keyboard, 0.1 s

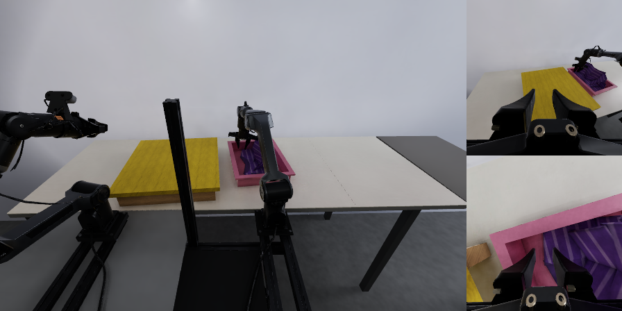R 50 567 1040, -6 98 19, 98 9 -16, 32. L -432 261 611, 20 39 90, 98 0 -22, 32. Camera 622, 0 52 86, 100 0 0

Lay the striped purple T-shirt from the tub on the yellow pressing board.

R> r1 L> x1
